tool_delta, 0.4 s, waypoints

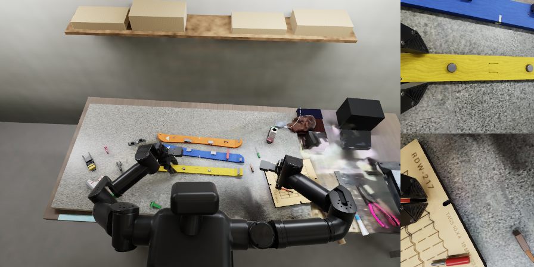R 433 1298 465, 8 100 -4, 37 1 93, 6. L -149 1326 587, 34 94 -2, -7 1 -100, 44. Camera 1344, 0 85 53, 100 0 0

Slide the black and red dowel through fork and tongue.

R616490464499500445494 L500500500500500500456
